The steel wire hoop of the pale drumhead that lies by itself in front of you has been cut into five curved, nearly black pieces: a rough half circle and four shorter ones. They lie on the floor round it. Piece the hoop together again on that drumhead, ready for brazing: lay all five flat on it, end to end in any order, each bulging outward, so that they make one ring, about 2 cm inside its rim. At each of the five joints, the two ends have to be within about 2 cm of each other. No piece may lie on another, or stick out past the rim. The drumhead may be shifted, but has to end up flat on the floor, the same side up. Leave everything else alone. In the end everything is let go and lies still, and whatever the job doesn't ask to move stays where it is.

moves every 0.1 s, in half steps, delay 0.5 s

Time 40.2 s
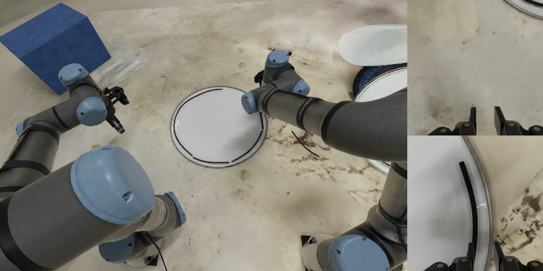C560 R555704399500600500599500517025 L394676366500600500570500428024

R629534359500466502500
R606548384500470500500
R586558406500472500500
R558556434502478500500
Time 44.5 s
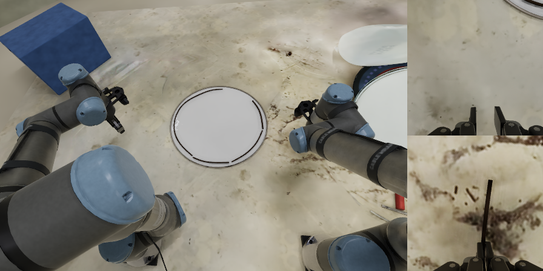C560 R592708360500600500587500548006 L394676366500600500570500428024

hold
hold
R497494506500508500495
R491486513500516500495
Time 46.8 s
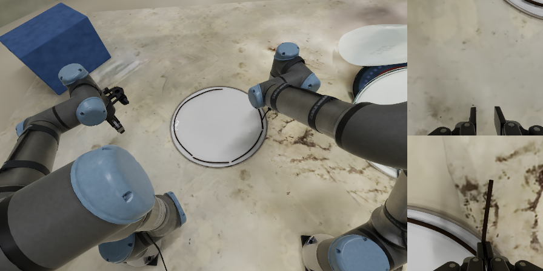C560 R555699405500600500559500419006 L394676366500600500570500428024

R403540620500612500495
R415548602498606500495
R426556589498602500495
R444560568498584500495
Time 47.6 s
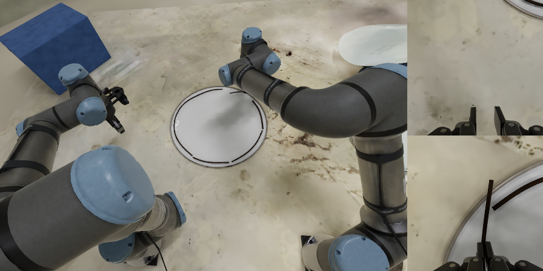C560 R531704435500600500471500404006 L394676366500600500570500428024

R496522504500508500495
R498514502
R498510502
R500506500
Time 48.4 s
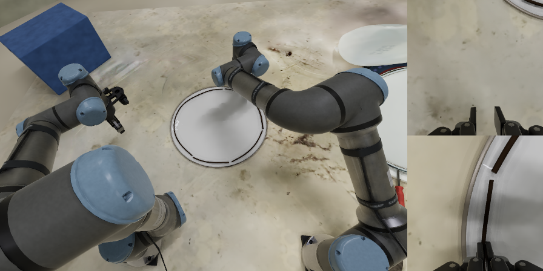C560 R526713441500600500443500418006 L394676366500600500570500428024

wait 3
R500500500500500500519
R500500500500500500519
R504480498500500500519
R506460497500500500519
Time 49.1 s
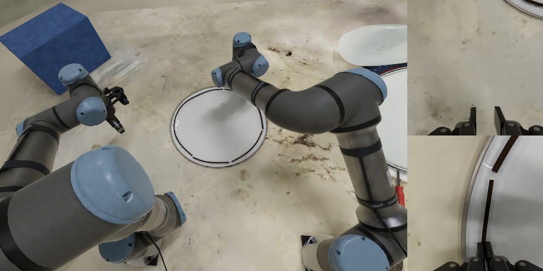C560 R526713441500600500443500418006 L394676366500600500570500428024

R525426488500500500512
R544394482
R583372466
R616362451
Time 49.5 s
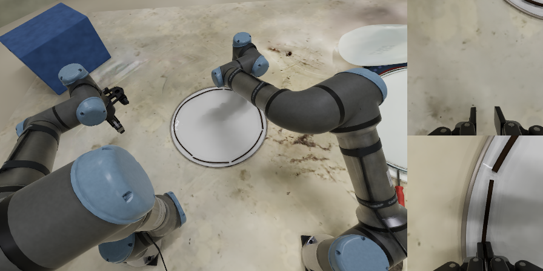C560 R526713441500600500443500418012 L394676366500600500570500428024

R649364436
R670368426
R677384421
R679396421
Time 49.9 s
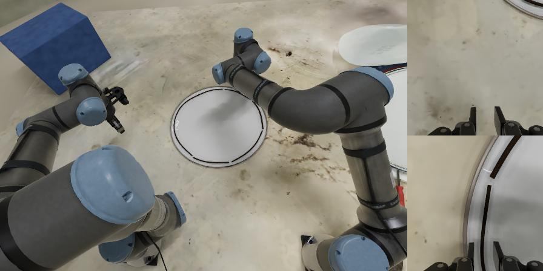C560 R529705440500600500443500418025 L394676366500600500570500428024

R662416427
R646430434
R616448447
R589462460
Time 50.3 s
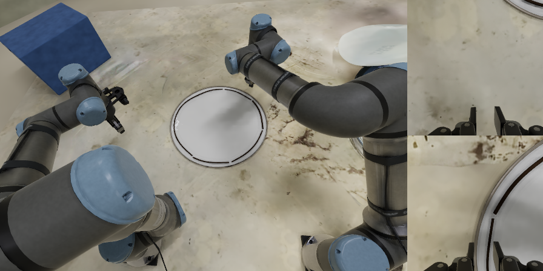C560 R546689432500600500443500418025 L394676366500600500570500428024

R560476472
R537484485
R521490490
R512494495
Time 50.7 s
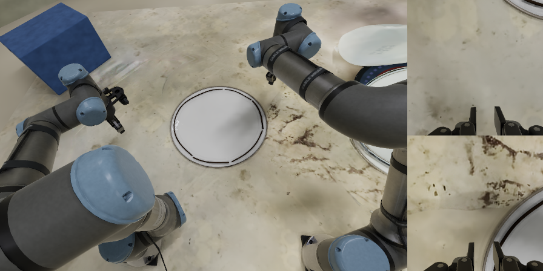C560 R565679424500600500443500418025 L394676366500600500570500428024

R506496497
R504496498
hold
hold
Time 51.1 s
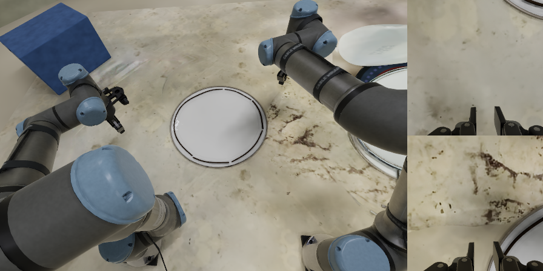C560 R572677421500600500443500418025 L394676366500600500570500428024

hold
hold
hold
hold
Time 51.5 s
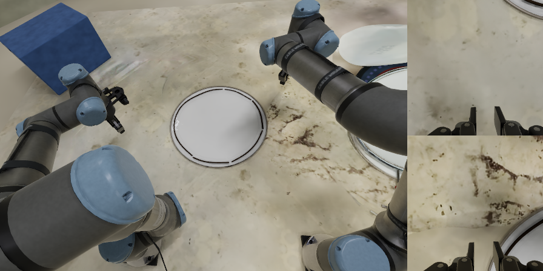C560 R572676421500600500443500418025 L394676366500600500570500428024

hold
hold
hold
hold
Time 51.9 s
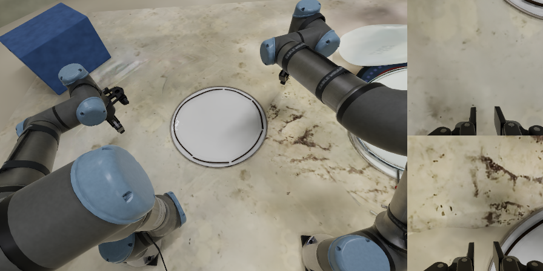C560 R573676421500600500443500418025 L394676366500600500570500428024

hold
hold
hold
hold
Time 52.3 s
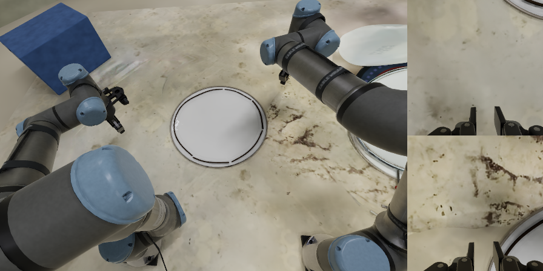C560 R573676421500600500443500418025 L394676366500600500570500428024

hold
hold
hold
hold
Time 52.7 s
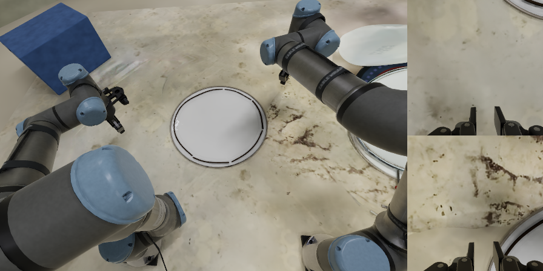C560 R573676421500600500443500418025 L394676366500600500570500428024

done
